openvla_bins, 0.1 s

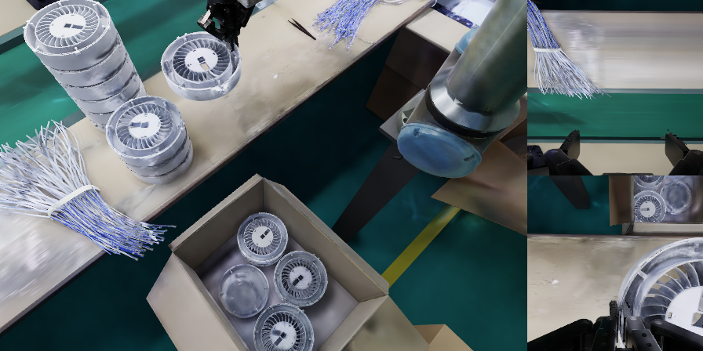R -69 -281 671, 0 44 90, -74 60 -30, 6. L -604 64 145, -33 6 94, -74 61 -30, 88. Camera 691, 1 -44 -90

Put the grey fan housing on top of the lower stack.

111 142 123 128 128 128 0 128 128 128 128 128 128 255
